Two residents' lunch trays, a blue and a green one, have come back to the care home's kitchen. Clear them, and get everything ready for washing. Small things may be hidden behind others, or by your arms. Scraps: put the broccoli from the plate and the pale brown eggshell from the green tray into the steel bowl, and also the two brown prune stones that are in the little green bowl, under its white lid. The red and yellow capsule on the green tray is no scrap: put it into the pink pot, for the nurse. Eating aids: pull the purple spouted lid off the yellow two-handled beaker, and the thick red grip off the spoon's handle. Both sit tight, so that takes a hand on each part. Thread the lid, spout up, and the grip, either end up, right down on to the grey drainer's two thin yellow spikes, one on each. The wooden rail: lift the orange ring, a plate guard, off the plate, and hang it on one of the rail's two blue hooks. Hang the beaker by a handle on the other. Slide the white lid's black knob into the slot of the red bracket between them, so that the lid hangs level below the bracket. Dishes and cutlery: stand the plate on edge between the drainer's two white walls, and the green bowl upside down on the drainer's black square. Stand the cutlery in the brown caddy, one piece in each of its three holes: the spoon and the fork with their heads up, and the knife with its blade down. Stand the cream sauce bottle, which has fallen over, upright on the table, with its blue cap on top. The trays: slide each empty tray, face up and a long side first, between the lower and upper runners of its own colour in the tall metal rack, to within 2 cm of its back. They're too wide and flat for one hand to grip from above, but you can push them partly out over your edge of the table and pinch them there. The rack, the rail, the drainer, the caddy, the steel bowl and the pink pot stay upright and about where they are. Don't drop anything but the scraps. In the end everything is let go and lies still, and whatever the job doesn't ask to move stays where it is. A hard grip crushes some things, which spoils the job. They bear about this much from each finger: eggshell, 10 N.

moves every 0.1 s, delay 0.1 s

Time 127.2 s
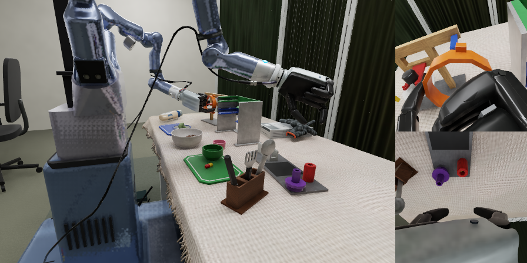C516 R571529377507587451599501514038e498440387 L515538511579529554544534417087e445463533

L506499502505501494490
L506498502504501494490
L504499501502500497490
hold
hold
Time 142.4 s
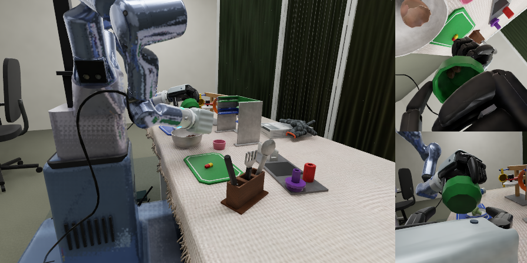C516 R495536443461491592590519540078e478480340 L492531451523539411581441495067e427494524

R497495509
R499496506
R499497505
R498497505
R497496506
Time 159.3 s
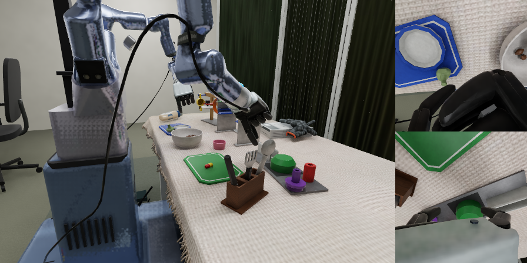C516 R543546394528595485534504594062e494445351 L482543483480598495517498401014e455444525

R495499502 L497500497
R497500497 L500496491
R500500497
R500500497
R500501497
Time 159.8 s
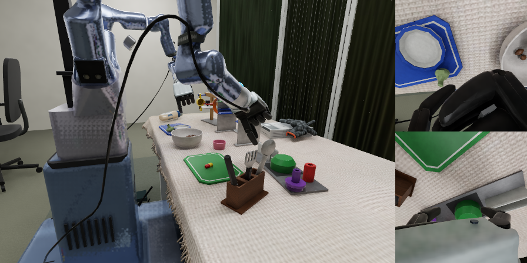C516 R541546396527595487532504595062e494445350 L481543482478598496517500401014e455445526

R500501497 L490508507500501499511
L480516514500501498511
L475519516501501499505
L485511509
L489508507500501500514
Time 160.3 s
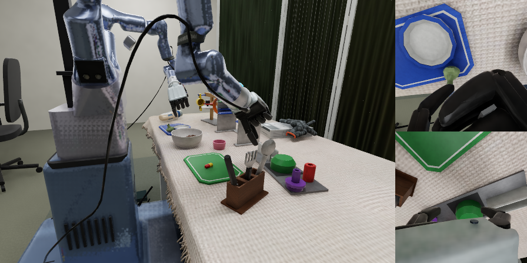C516 R542546395527595487533504594062e494445350 L474549487480598497516500401017e452449529

L489509508500502499514
L487510508500502499507
L490507506
L492505505
L494504504
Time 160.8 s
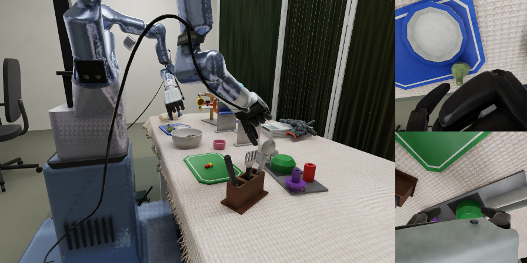C516 R541546395527595487533504594062e494445350 L469553491482598497515500401027e450453532

L494504503
L494505503500501499500
L494505504
L494504504
L497502502
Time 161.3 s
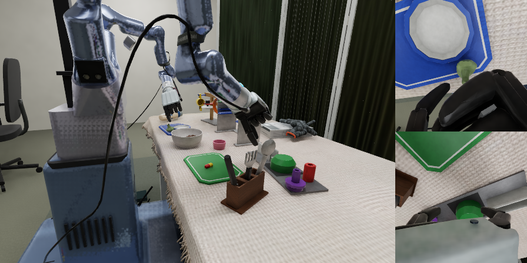C516 R541546395527595487533504594062e494445350 L467555493482598497514499401027e448455533

hold
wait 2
L498506499
L498510499
L498511500501501499500
L499506500
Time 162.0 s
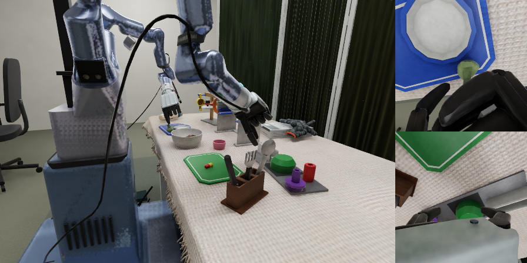C516 R541546395527595487533504594061e494445350 L466558493483599498513500401027e448458533

L499505500
L499506500
L499507500
L499507499
L499507499
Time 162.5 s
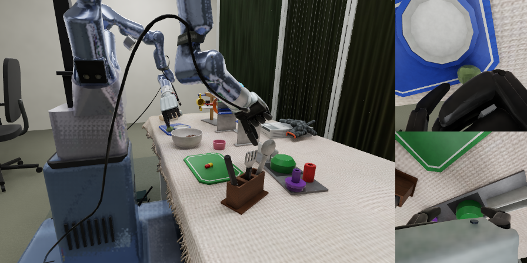C516 R541546395527595487533504594061e494445350 L466561493483599498513500401027e448460532

L499504499
L500501500499500500495
L501500500500500500495
L500500500500500500493
L500499499500500500493
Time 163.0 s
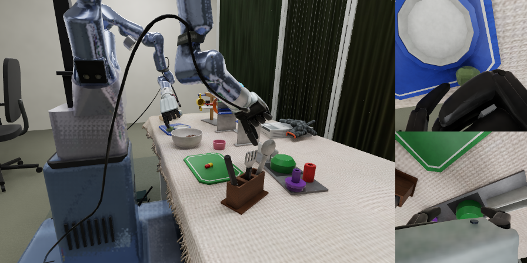C516 R541546395527595487533504594061e494445350 L465562492483599498513500401024e447462532

L500499500500500500493
L500500500500500500493
L501500500500500500494
L501500500500500500495
L500500500500500500495
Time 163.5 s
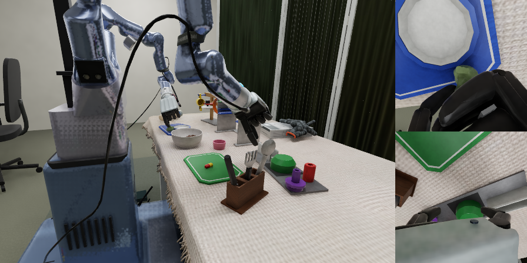C516 R541546395527595487533504594061e494445350 L465562493483599498513500401012e447462532

L500500499500500500495
L500500499500500500495
L500500500500500500507
hold
hold
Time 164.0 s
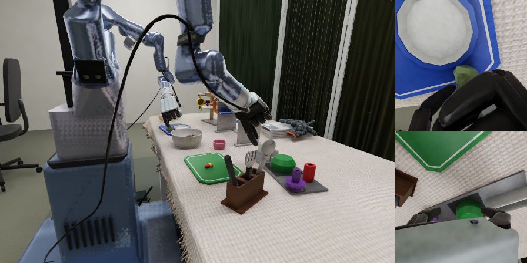C516 R541546395527595487533504594061e494445350 L465562492483599498513500401012e447461532

hold
L500490500
L500481500
L504468494500499500500
L506460487500498501500
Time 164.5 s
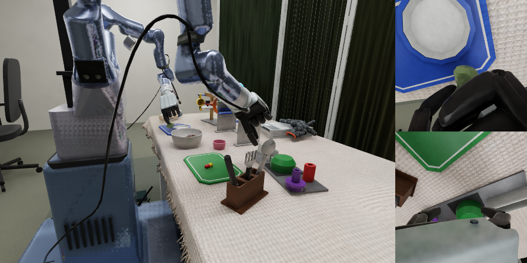C516 R541546395527595487533504594061e494445350 L465555491483599498513500401012e449454532

L513461472500496502500
L517467461500495502500
L516480461499496502500
L515491467499496502500
L513495468500496503500
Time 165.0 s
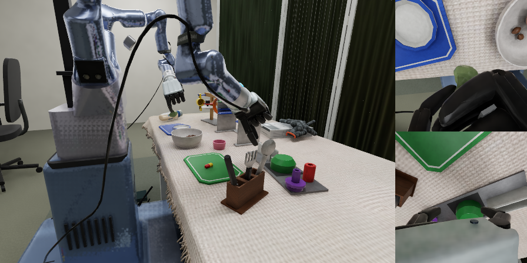C516 R541546395527595487533504594061e494445350 L473541474480598495520500402012e454439526

L508496477500498502500
L508500478500498502500
L511503472500496502500
L512502466499496502500
L507502478499498502500
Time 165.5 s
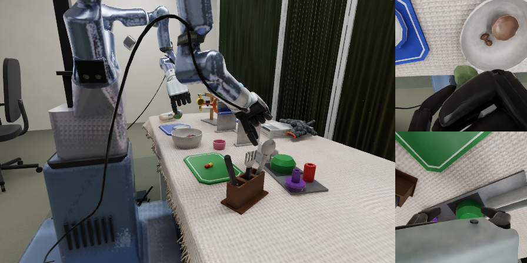C516 R541546395527595487533504594061e494445350 L479541460477597494525500403012e458438520

L506505483499498501500
L507508484500498501500
L506507484500498502500
L505505488
L504505491
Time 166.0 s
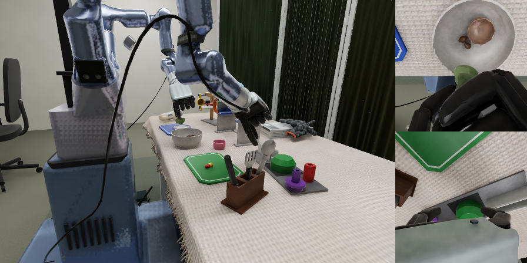C516 R541546395527595487533504594061e494445350 L481543452475597492528500404012e461441517

L504504492
L503503493500499500500
L503502494e500504501
L502503494500499501500
L502503494
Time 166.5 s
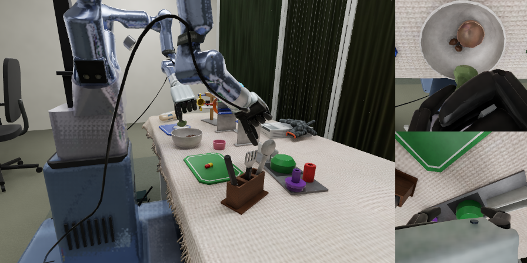C516 R541546395527595487533504594061e494445350 L483545448475596492529500404012e462443515

L502502496
L501501498
hold
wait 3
L501509500
L501516500500499500500
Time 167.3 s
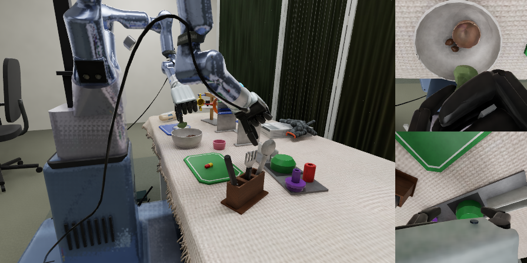C516 R541546395527595487533504594061e494445350 L483547447475596492529500404012e462445515

L499516500
L499509500
L499507500
L499508500
L499509500
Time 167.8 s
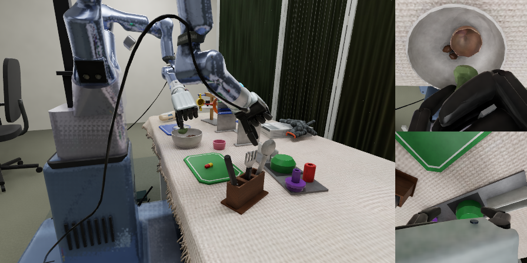C516 R541546395527595487533504594061e494445350 L483552447474596492530500405012e462451514

L500508500
L499507500
L499507500
L499507500
L499504500499500501540
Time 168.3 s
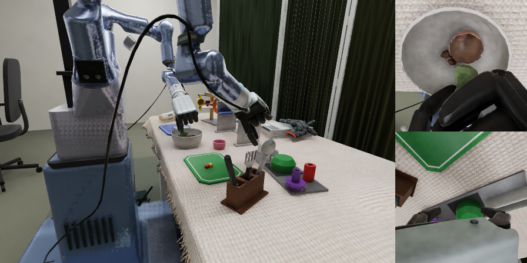C516 R541546395527595487533504594061e494445350 L484556447475596492530500405012e462454514

L498501501499500501540
L499500501500500500521
L499501500500500500507
hold
hold
